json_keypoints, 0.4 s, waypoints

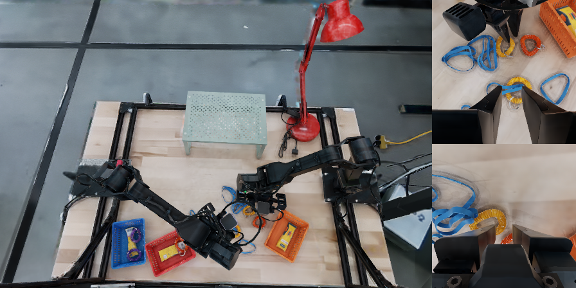R -96 -116 20, -37 12 -92, -12 -99 -8, 20. L -173 -6 109, 35 -46 -82, -81 -58 -2, 20. Camera -300 40 1019, 43 0 -90, 2 -100 1
{"right": {"points": [-51.8, -130.6, 130.5, -93.4, -96.2, 21.5, -98.2, -135.3, 18.1]}, "left": {"points": [-215.3, 49.4, 207.4, -189.5, -17.4, 109.0, -157.4, 5.7, 109.7]}}

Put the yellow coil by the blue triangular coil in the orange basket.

{"right": {"points": [-51.3, -130.7, 120.6, -93.0, -95.6, 11.8, -98.0, -135.4, 8.3]}, "left": {"points": [-215.3, 49.5, 207.2, -189.5, -17.3, 108.8, -157.3, 5.9, 109.6]}}
